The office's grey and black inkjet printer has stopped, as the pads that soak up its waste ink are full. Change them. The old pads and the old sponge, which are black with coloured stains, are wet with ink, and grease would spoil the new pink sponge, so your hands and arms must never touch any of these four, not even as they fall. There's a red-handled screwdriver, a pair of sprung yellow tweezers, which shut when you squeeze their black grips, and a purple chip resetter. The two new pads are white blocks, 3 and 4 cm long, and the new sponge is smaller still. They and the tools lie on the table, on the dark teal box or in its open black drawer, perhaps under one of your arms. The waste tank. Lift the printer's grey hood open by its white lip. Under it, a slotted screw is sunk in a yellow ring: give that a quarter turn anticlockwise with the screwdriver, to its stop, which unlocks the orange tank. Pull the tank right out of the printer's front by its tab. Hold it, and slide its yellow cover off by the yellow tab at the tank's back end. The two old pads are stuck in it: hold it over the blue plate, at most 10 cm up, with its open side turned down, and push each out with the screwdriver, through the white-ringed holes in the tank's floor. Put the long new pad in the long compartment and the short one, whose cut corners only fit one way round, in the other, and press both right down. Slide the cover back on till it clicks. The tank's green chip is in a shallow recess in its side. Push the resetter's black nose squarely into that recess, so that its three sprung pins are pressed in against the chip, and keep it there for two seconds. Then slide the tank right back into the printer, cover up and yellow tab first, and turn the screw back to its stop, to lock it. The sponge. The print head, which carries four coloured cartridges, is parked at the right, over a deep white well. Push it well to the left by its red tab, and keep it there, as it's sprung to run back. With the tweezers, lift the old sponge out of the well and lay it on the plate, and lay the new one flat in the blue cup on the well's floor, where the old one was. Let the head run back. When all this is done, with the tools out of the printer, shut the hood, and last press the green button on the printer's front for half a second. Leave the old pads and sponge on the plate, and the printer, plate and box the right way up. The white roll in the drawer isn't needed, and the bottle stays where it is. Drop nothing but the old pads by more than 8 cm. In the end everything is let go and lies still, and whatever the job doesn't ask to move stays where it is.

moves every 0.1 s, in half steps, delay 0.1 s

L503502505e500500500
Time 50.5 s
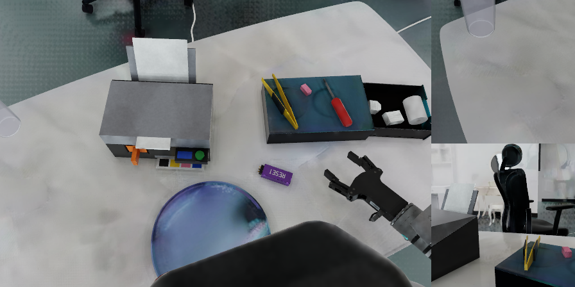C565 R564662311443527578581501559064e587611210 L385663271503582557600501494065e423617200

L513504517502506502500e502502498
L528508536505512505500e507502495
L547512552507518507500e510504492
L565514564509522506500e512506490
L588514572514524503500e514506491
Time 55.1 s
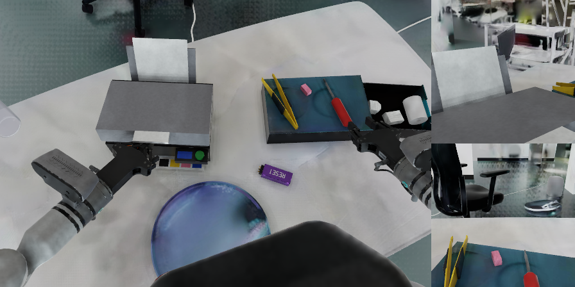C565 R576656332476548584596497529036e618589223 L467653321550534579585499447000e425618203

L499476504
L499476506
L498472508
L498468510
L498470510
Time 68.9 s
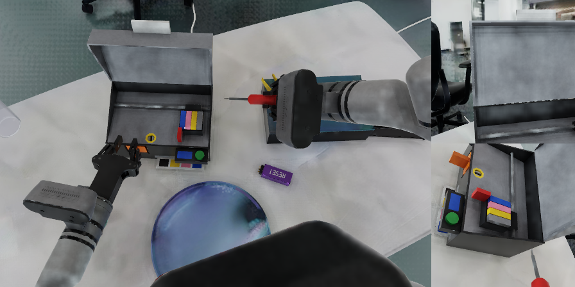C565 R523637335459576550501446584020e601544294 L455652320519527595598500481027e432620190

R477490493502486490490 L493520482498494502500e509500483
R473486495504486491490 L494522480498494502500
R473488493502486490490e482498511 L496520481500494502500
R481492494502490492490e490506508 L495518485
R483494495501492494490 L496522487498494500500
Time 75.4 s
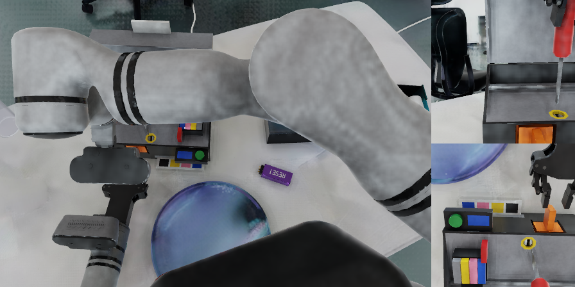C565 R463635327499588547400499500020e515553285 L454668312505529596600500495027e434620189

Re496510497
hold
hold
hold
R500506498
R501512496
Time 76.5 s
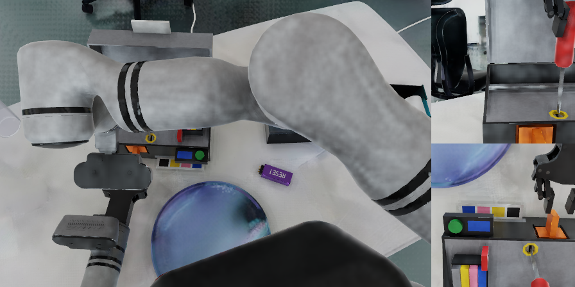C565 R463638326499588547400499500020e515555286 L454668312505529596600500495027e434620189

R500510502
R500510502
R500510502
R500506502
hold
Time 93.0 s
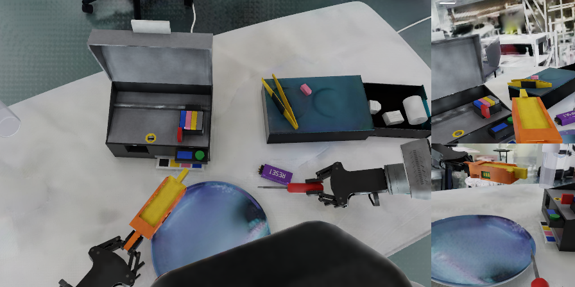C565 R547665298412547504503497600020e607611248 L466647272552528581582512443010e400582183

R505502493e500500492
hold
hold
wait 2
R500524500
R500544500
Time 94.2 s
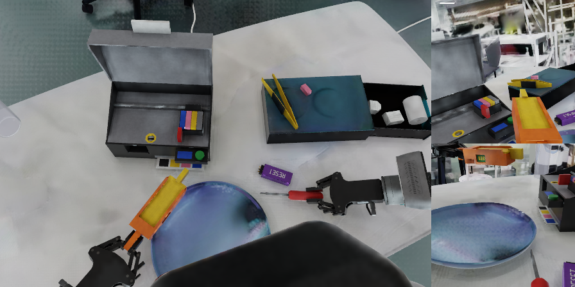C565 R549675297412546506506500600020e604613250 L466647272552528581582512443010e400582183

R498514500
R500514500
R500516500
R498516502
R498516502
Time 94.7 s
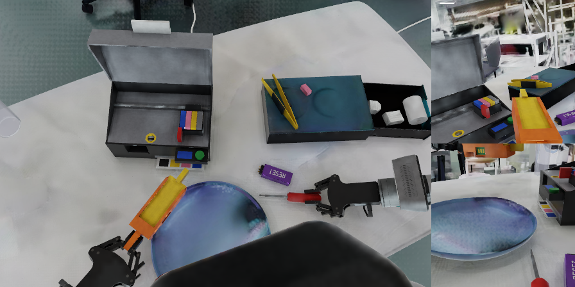C565 R549679297412546506506500600020e603613252 L466647272552528581582512443010e400582183

R498512500
R500506500
hold
hold
hold
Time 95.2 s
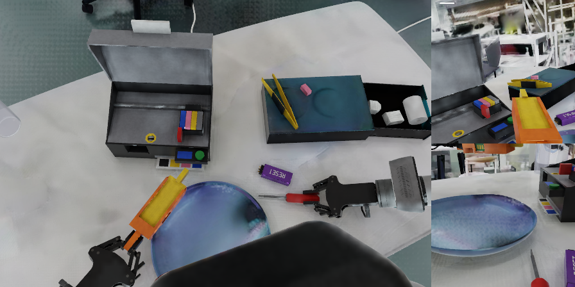C565 R549681297412546506506500600020e602614254 L466647272552528581582512443010e400582183

hold
R500502498498500498517
R500502500500500498517
R500500500500500500512
hold
hold
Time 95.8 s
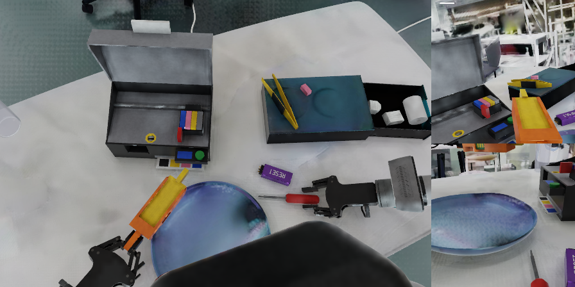C565 R549681297412547505506500600035e603613253 L466647272552528581582512443010e400582183

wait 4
R506476499
R513452498
R508452502504496499500
R498462502505492497500
R475468505505486493500
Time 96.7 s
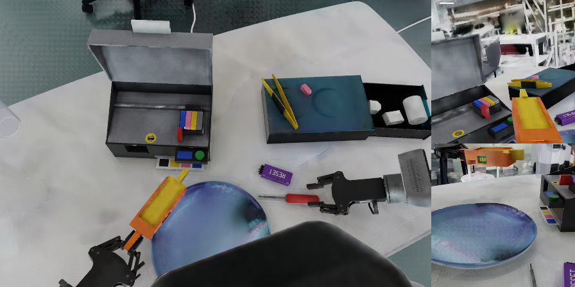C565 R550673297412547504504500600035e605612250 L466647272552528581582512443010e400582183

R458472508508478491500
R445472510510474490500
R441468511511472488500
R460478506510480492500
R460478508510480492500
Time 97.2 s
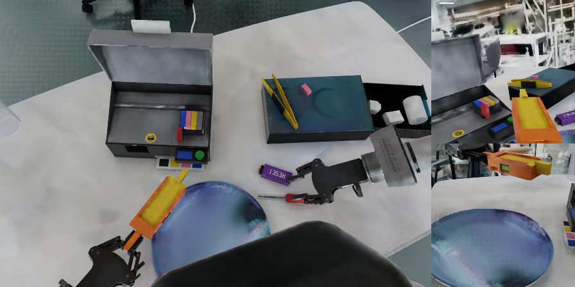C565 R538665299417554490485495599035e605611256 L466647272552528581582512443010e400582183

R448474506509474487500
R456474508510478492500
R458474508510480492500
R448470506511476488500
R454472505512478492500
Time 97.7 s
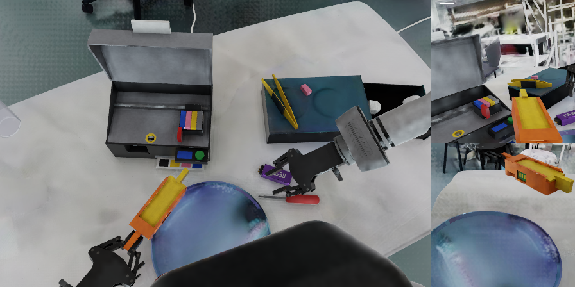C565 R526659300425562478466491594035e602609268 L466647272552528581582512443010e400582183

R452470507512478492500
R440462507511472486500
R427452510515468485500
R427452510517468485500
R426452506517468485500
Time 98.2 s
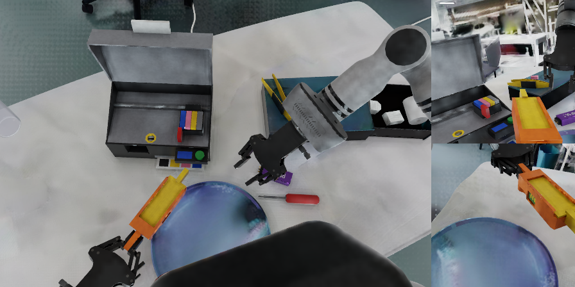C565 R511649301439573469444488582035e591603287 L466647272552528581582512443010e400582183

R426454504517468485500
R431458501517470487500
R433462497515474487500
R456476497510484492500
R462486495507486493500
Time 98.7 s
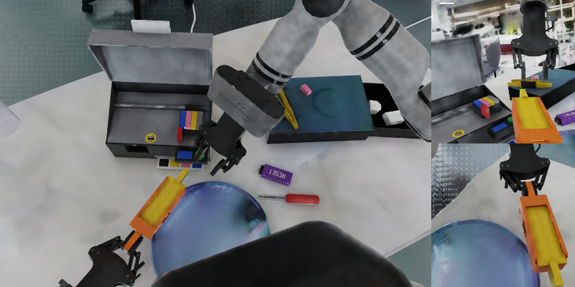C565 R494639302457584466424487564035e570590303 L466647272552528581582512443010e400582183

R465492493508486491500
R464502487507488495500
R474518487502494498500
R483518491500498498500
R487516491
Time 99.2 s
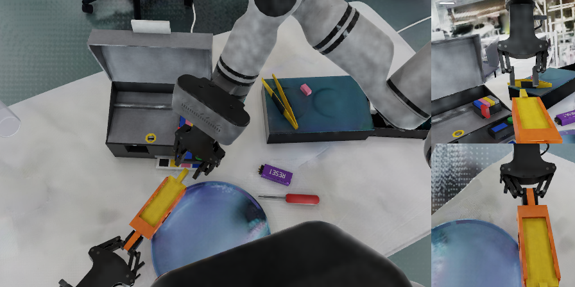C565 R486640300464587467419488557035e560586305 L466647272552528581582512443010e400582183

R489516494
R493514495
R495512495
R493514495
R493514495
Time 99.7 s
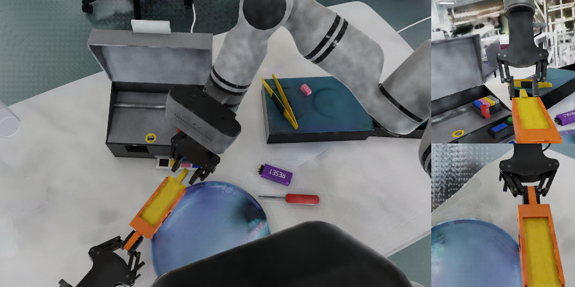C565 R485643298465587467419489557035e558588304 L466647272552528581582512443010e400582183

R493512495
R494508497
R496502497
hold
hold
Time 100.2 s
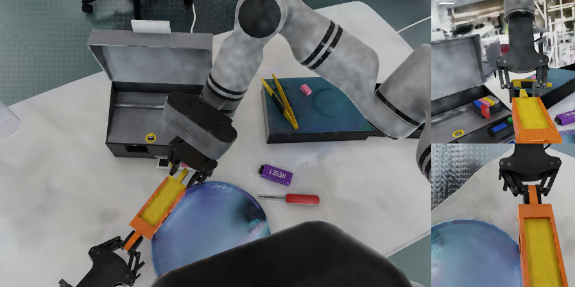C565 R484645297465587467419489557035e558589304 L466647272552528581582512443010e400582183

hold
R500500500502498502465
R500500500500500502465
R500500502500500500479
R500500500500500500492
R500500500500500500492
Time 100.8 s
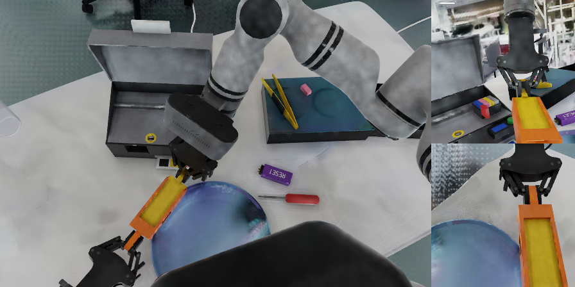C565 R484645297464587467418488557009e558589304 L466647272552527581581512443010e400582183

R500500500500500500492
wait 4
R505500507
R509500514
R521500530
R530500545
R537498552
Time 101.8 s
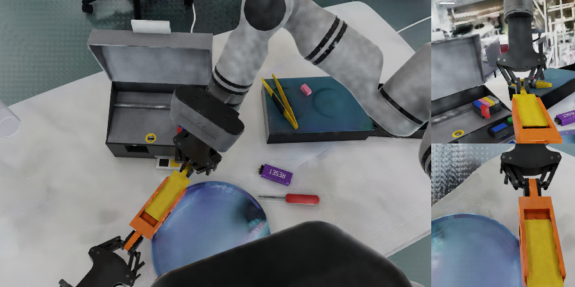C565 R486645301464587466418488556009e559588304 L466647272552528581581512443010e400582183

R538498554
R540496557
R538496556
R532496545
R522496533
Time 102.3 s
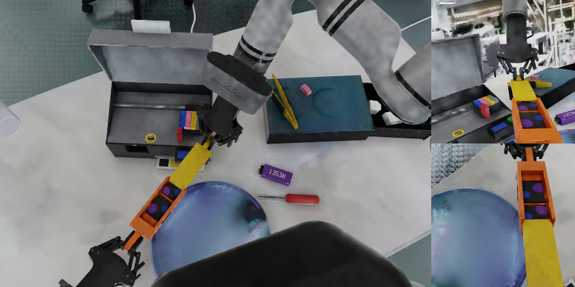C565 R496645315464587466418488556009e562584306 L466647272552528581581512443010e400582183

R525504517500510500492
R531510508498518498492
R548522503497526495492
R560528504497534495492
R542522504498522498492
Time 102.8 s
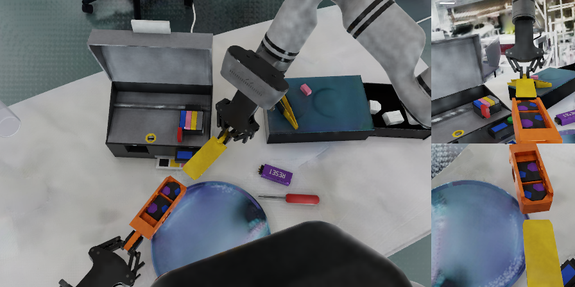C565 R504648318462588470427491568009e570586305 L466647272552528581581512443010e400582183

R542522504498522498492
R551524502498532498492
R544520503498522498492
R542520502498522498492
R553524502499534496492
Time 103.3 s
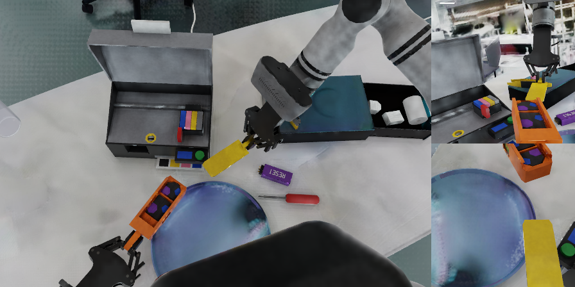C565 R516654318458588477444495583009e584593298 L466647272552528581581512443010e400582183

R543520500499522496492
R541520500500522498492
R553524500501532496492
R572532498497538493492
R567528501499538496492
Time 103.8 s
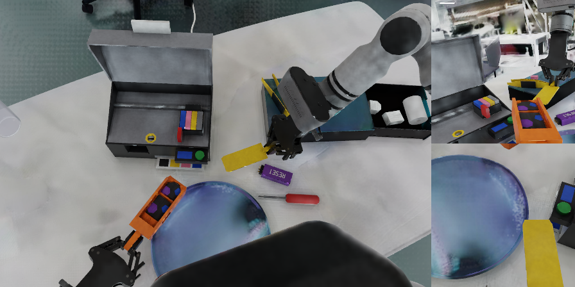C565 R528660317457589488468498595009e596598288 L466647272552528581581512443010e400582183

R567528499499538496492
R568530497499538496492
R568532497499538494492
R566530495499538494492
R566532495499538494492
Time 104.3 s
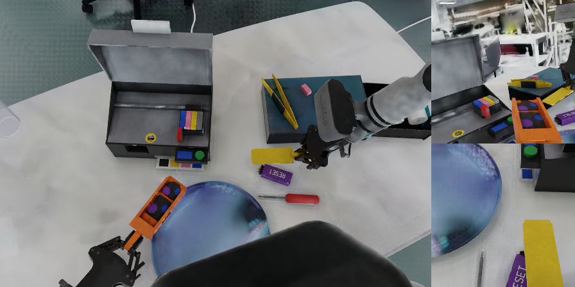C565 R545667317459591502503500600009e607601273 L466647272552528581581512443010e400582183

R561532491499536494492
R538520493498522498493
R527520495498516498492
R527524497500518498492
R525524495500516498492
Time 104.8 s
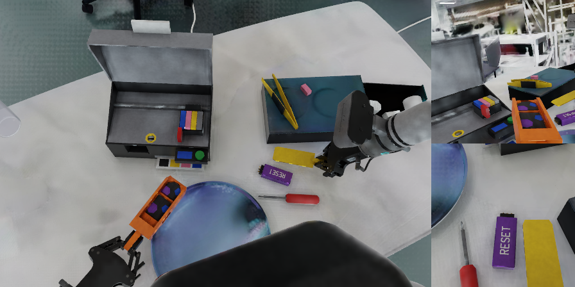C565 R557674316465593510528500596009e611604262 L466647272552528581581512443010e400582183

R515514495500510498492
R504514499
R500516500
R502518498
R502516498
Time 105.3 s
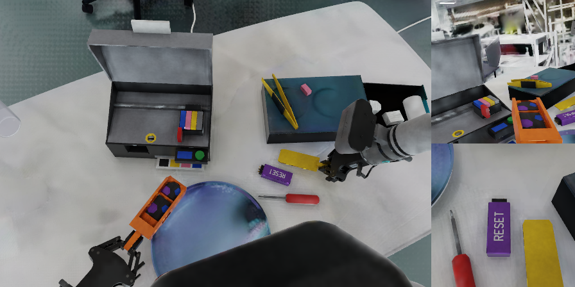C565 R560678315466593512533499594009e611605258 L466647272552528581581512443010e400582183

R500514500
R500514500498502500492
R502514500
R500508502
R500504500
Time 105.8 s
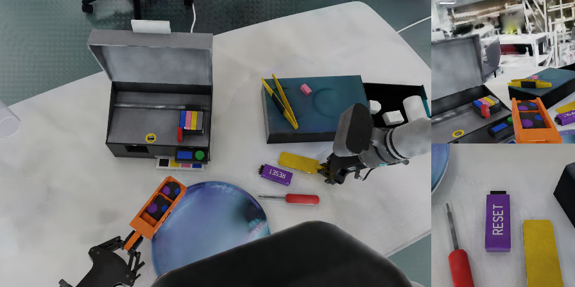C565 R561682315467594512534500594009e610606257 L466647272552528581581512443010e400582182

hold
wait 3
R500500500500500500528 L500502500510504512491
R500500500500500500528 L500502498520508524491
R500500500500500500521 L501506496523510527491
R500500500500500500505 L503506496524510525491
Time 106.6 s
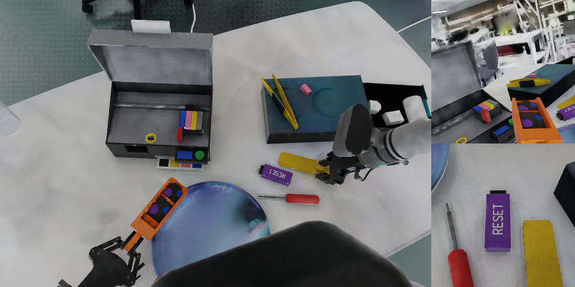C565 R561682315467594512534500594033e610606257 L466647272552526581577527442010e401583181

R500488500 L502504498519506518491e518520481
R502476500 L502502500514504513491e516516481
R504470501 L502506498510504512491
R504470501 L502504498510504512491
R502476500 L500502498509504508491
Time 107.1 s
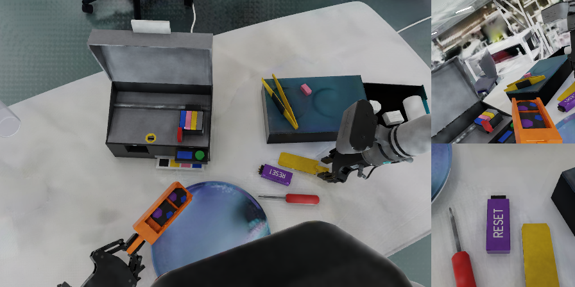C565 R561678314467594512534500594035e611605257 L466648271553522582568547443010e404587179

R501476494503498507500 L502504498514506513491
R502474488502496513500 L504506499519508520491
R506480489500496510500 L504504501515504515491
R504490489502496513500 L504504499517506518491
R503496486501494515500 L505506497522508523491
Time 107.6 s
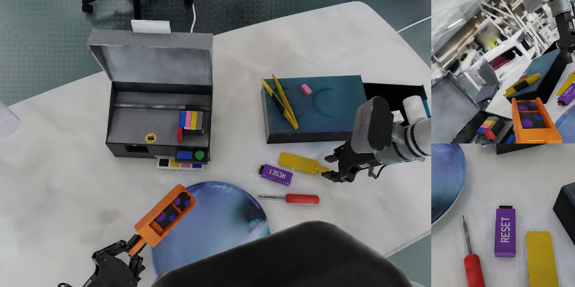C565 R561672313459591512530501595035e613603254 L467649271555519582557563447010e406590178

R503500484501496516500 L505508497524508525491
R500498488502496519500 L509508498524508525491
R501498486500496518500 L508506500526508525491
R501498486503496517500 L508506500526508525491e499514516
R499498485503496517500 L509506498524508525491e496512522
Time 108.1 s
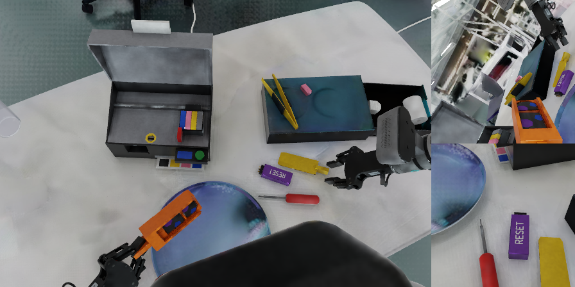C565 R562672309445583511524503597035e614603248 L469650270557514581535585461010e409594178

R499500485500496518500 L508504500524508523491
R499498485500494518500 L508506500524508525491
R499498484502494519500 L510506500524508525491
R499498484502494519500 L511504498526508525491e499512518
R499500484501496516500 L511506498526508525491e496510522
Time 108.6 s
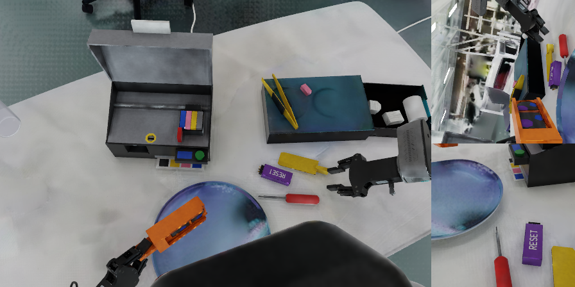C565 R562672305432573509517503598035e613605246 L471652269560510579510598480010e410598181

R499498485503496517500 L510504500524508525491
R497498485504494519500 L510504500524508525491
R497498485502494519500 L511504498524508525491
R497496485502496519500 L511504498524508525491
R497496485502496519500 L513502496524508525491e494506519
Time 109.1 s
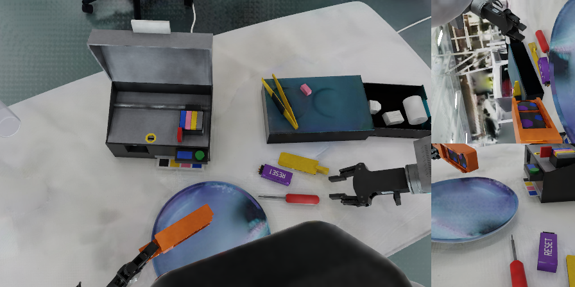C565 R562672301421561508511502599035e611606247 L473653269564507576485599503010e410600184

R497496485503494517500 L513504496526506525491e491504523
R496496487505494517500 L510504500524506525491
R497496485504494519500 L510504500524508525491
R496496491502498513500 L513504496523508527491
R496494501 L513504496523508527491
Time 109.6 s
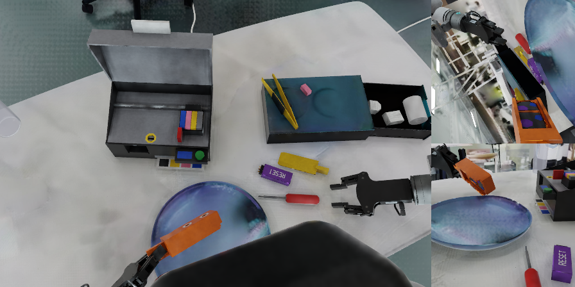C565 R562672296413548505506500600035e610607253 L476654268568506573462589527010e410601187

R498496502 L513504496524508525491e495502515
L513506496524508525491e492502519
L513504496524508525491
L511504496524508525491
L513506494524508525491
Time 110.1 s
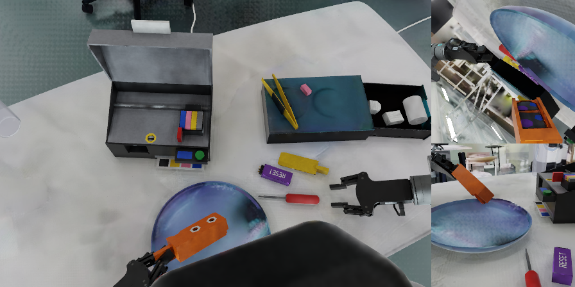C565 R562672296412548505506500600035e609608253 L479654266572507569446568549010e409602189

L515506495526508525491
L516508493524508525491e492498519
L513508494522506523491e488496522
L506506499511504514491
L507506497510504512491
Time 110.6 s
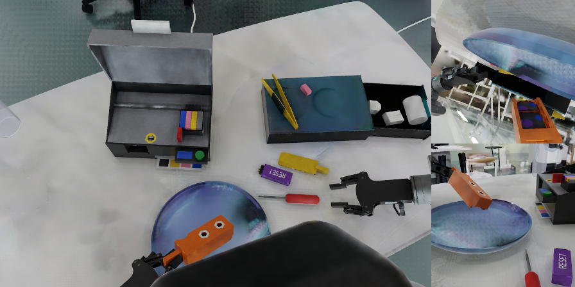C565 R562672296412547506506500600035e609608253 L483655265575508566438543565010e408602191

L507506493515506515491
L507508495515506515491
L507506497508504510491e495498513
L507504497507504507491e493498515
L504504499510504510491
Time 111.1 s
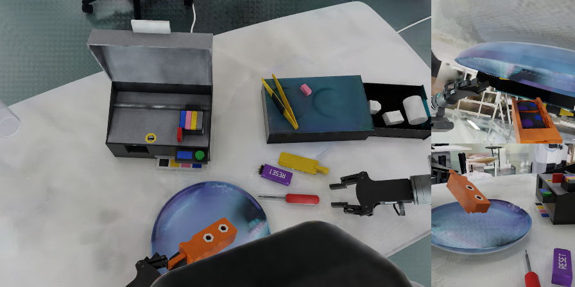C565 R562672296412547506506500600035e609608253 L485656264577509564437528572010e408602192

L505506497510504510491
L507508497510504510491
L507508497510504510491
L507508497508504510491
L507508495508504510491
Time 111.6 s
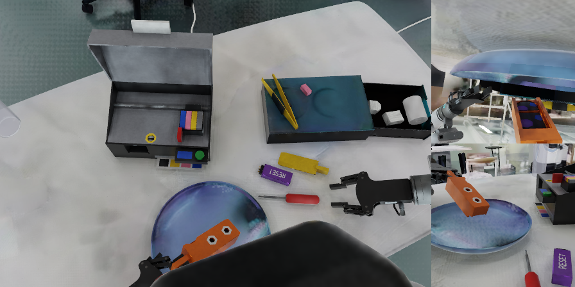C565 R562672296412547506506500600035e609608253 L486657263578510561438515577010e408602193

L507506495509504508491
L507506497509504508491e497500514
L507506497511504508491e495500515
L504504499509502508491
hold
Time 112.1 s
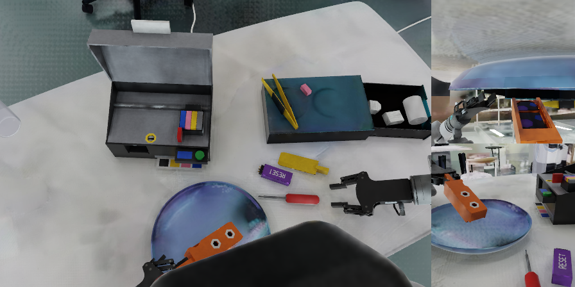C565 R562672296412547506506500600035e609608253 L488659262580510560440504580010e408603194

hold
hold
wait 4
R480516500
R465528501
R471524501
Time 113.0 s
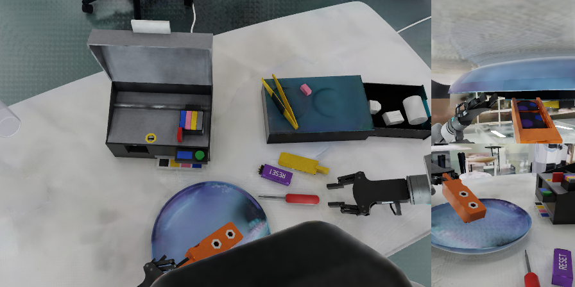C565 R559673297412547506506500600035e608608253 L488659262579511560440502580010e408603194

R475520501
R476522499
R476520499
R486512499
R490510500
